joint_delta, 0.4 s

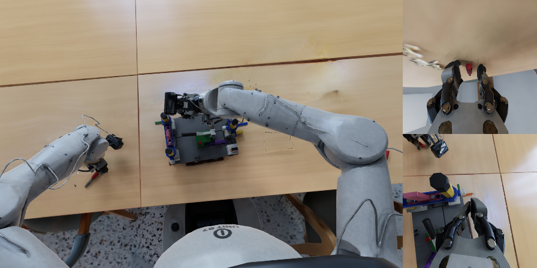R joints 4 -74 -22 -72 -17 -19 13, 501 108 175, 20 75 -63, 98 -13 16, 0. L joints -6 -42 49 -78 2 -13 -61, 313 457 17, -29 29 -91, -69 -72 0, 35. Camera 238 32 909, 20 -2 -98, -9 -100 0

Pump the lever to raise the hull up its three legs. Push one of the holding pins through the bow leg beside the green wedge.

R537525518430536474617538 L464575499435538499557501
